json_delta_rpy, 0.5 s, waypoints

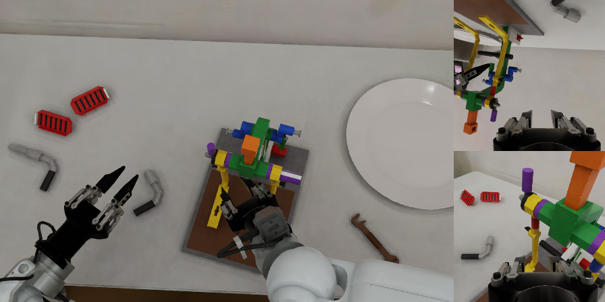R 477 16 146, 69 37 -63, 54 -83 10, 39. L 459 204 202, 85 -53 -3, 52 83 -19, 33. Camera 113 -1 1092, 42 3 -91, 8 -100 0

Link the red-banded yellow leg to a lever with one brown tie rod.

{"right": {"position": {"x": -0.3, "y": -0.2, "z": -0.5}, "rotation": {"roll": 0.0, "pitch": 0.0, "yaw": -0.1}, "grip": 0.45}, "left": {"position": {"x": -11.0, "y": 55.8, "z": -22.9}, "rotation": {"roll": 1.0, "pitch": 7.8, "yaw": 12.4}, "grip": 0.38}}
